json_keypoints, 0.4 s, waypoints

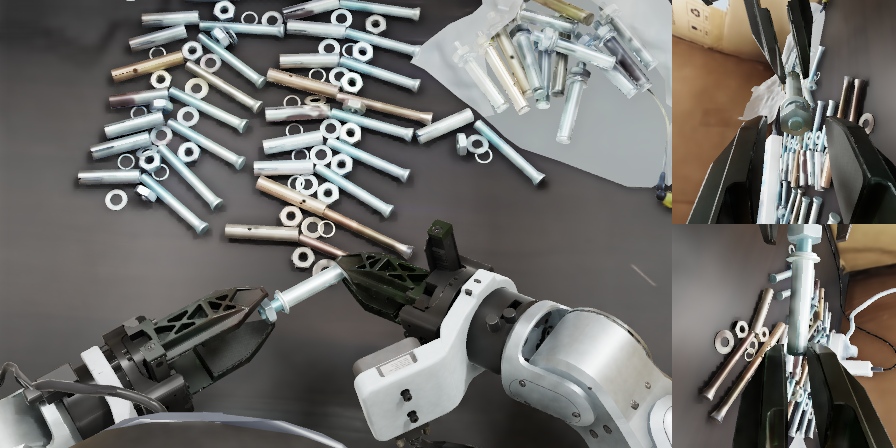R 270 -13 91, 38 79 -48, 49 27 83, 10. L 234 48 95, 60 -79 -14, -34 -9 -94, 30. Camera 85 -19 759, 31 3 -95, 9 -100 0
{"right": {"points": [224.5, -108.2, 148.4, 262.4, -17.4, 78.1, 277.2, -9.2, 103.2]}, "left": {"points": [162.5, 142.6, 112.0, 225.5, 45.7, 71.2, 242.6, 50.0, 118.2]}}

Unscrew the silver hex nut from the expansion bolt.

{"right": {"points": [224.9, -108.1, 148.6, 265.2, -15.9, 82.6, 275.0, -10.4, 99.2]}, "left": {"points": [161.6, 141.4, 113.5, 240.6, 55.3, 79.5, 225.6, 37.9, 112.3]}}
